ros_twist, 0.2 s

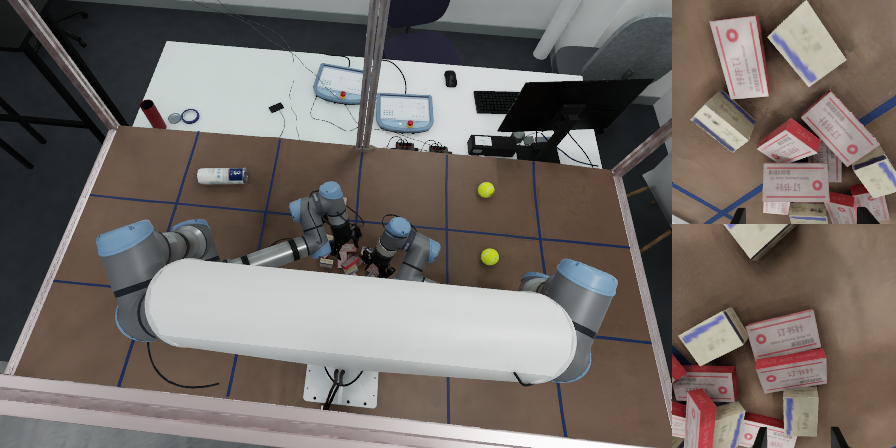R 349 -89 74, -23 17 -96, -60 -80 0, 55. L 414 15 89, -42 -28 -86, 68 -73 -9, 87. Camera -162 29 1573, 43 3 -90, 9 -100 1

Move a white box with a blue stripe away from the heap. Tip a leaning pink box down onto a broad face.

right_twist: {linear: {x: 0.003, y: 0.001, z: 0.000}, angular: {x: 0.00, y: 0.00, z: 0.00}}
right_gripper: {position: 0.055}
left_twist: {linear: {x: 0.003, y: -0.001, z: 0.001}, angular: {x: 0.00, y: 0.00, z: 0.00}}
left_gripper: {position: 0.087}
